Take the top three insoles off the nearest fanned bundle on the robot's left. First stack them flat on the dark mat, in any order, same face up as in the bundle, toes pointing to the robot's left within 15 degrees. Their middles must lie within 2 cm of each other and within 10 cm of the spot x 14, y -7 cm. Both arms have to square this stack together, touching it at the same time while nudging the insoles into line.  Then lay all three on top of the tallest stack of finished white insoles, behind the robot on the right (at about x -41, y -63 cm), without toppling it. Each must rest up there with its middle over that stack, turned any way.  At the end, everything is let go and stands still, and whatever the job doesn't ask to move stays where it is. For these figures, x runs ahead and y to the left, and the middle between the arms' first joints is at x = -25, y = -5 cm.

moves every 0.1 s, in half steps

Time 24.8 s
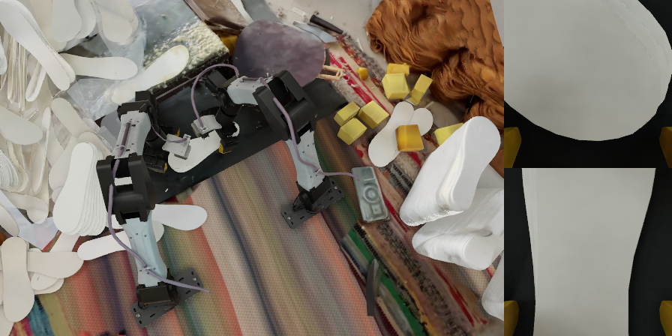C570 R468747371457586472445500584094 L433747360514599497475501403093

R506506499 L499522490
R506506499 L499520490
R506506499 L499520490
R506506499 L499520490
R506506499 L499520490
R506506499 L499520490
R506506499 L498520489
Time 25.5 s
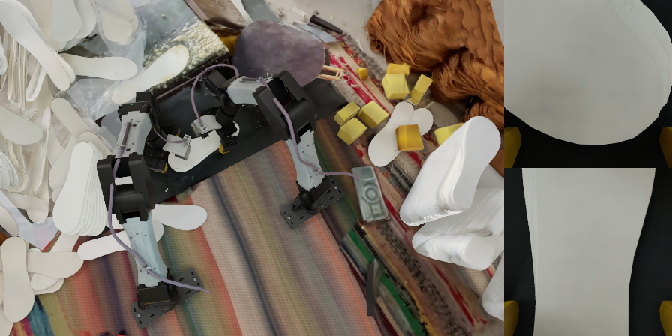C570 R468747371457586472445500584094 L433748360514599496475500403093

R506506499 L498516489
R506506499 L498508492
R506506499 L498508492
R506506499 L498508492
R506506499 L498508492
R506506499 L498508492
R506506499 L498508492
R506506499 L498508492
R506506499 L498508492
R506506499 L498508492
R506506499 L498508492
R509502494 L504502491
R509498489 L508498488
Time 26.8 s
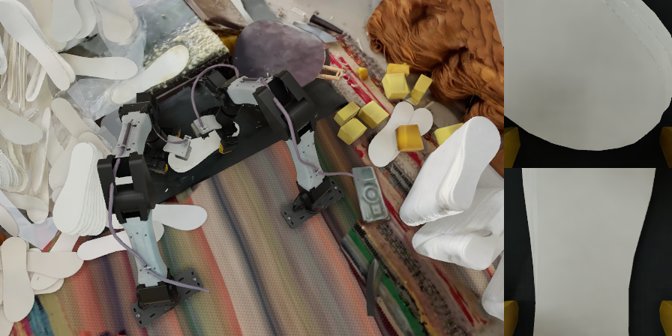C570 R468747371457586472445500584094 L433749360515599496476500403093

R514498483 L512498481
R517498480 L515498476
R516498482 L517498473
R512500484 L519498470
